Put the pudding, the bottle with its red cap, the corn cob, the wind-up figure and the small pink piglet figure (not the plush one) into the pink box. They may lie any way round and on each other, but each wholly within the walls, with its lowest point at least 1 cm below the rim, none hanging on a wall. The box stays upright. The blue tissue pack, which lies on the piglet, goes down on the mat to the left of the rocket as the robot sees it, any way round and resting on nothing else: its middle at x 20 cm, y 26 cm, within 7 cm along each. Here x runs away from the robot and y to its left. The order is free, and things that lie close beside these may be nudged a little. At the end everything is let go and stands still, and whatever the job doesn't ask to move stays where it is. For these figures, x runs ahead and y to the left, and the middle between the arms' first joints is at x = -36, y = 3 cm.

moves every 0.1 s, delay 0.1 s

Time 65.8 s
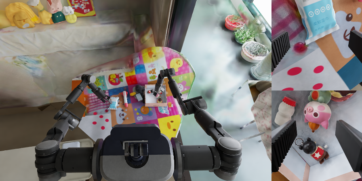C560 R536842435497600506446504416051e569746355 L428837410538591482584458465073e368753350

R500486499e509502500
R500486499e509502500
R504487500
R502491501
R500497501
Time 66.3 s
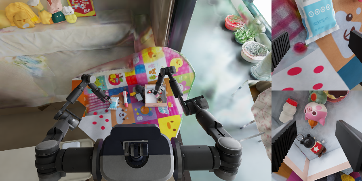C560 R536836434497600505446503416051e572748355 L428837410538591482584458465073e368753350

hold
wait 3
R512500499e509505498
R540498495498502500500e529513496
R571496489497502499500e549519492
R588494482496501498500e562521487
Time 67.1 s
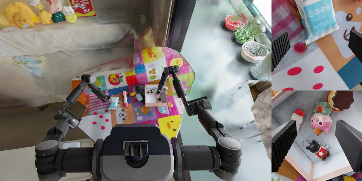C560 R546833433497600504446502416051e578750354 L428837410538591482584458465073e368753350

R582494478497500497500e559517485
R557495483498500498500e541511488
R526499492e518504494
R507501498
hold
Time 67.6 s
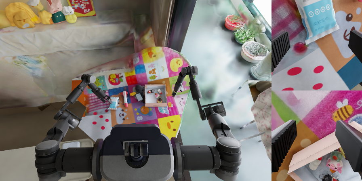C560 R574831426499600500445500416051e599756350 L428837410538591482584458465073e369753350

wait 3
L507504506504504502500e506499503
L526513522515515505500e520499508
L554517540528529508500e536499512
L583509548536540508500e547497514
L601494545538544507500e550495513
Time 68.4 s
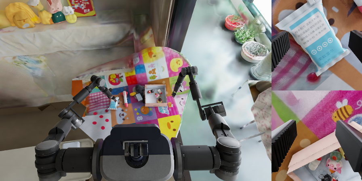C560 R574831426499600500445499416051e599756350 L441842423527596501571481432073e377753352

L600483532533539505500e544495509
L572484515522527503500e530496505
L531492503508511501500e512498502
L506499500
hold
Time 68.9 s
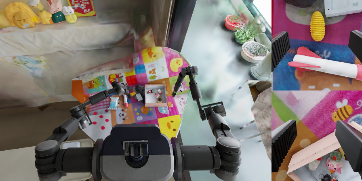C560 R574831426499600500445499416051e599756350 L475837435527592527529519406073e393751356

hold
hold
hold
L502505502500500500473
L504511503501501500473
L506513503501501500480e516512491
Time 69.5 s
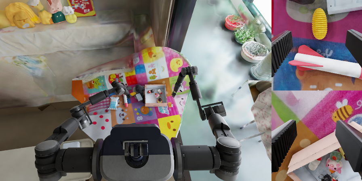C560 R574831426499600500445499416051e599756350 L475839436527592528529520406057e394751356

L504510502e517515489
L507511499499499499505
L506512501
L505513502
L505513503e517503496
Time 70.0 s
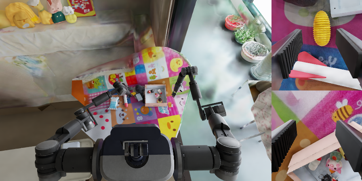C560 R574831426499600500445499416051e599756350 L477844439527592529529521407044e401754353

L505513504e518502496
L507514502
L506513502
L504510502
L504507502
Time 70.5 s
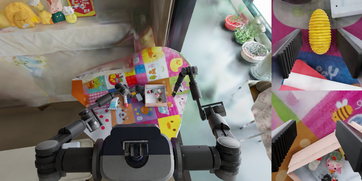C560 R574831426499600500445499416051e599756350 L479852440527592528529520406044e408754353

L502504501499500500460
L501500500499500500460
L501498501500500500466
L500499500500500500475
L500500500500500500475
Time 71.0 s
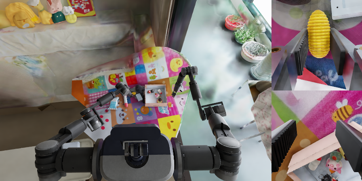C560 R574831426499600500445499416051e599756350 L480853440527592527529519406026e410753353

L500500500500500500475
L499494498
L497489497
L496487497
L494487496
L495488496
L495488496
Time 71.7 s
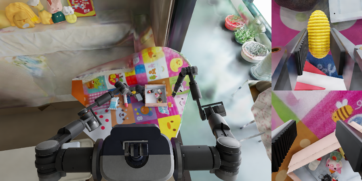C560 R574831425499600500445499416051e599756350 L479846439528592528529520406026e405754353

L496490497
L496490497e493506495
L495488497e493507495
L496487496
L496487496
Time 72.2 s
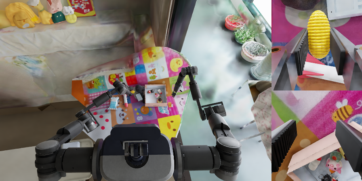C560 R574831425499600500445499416051e599756350 L477840437527592528529520406026e401757352

L496488497
L495487496
L496489497
L498495499
hold
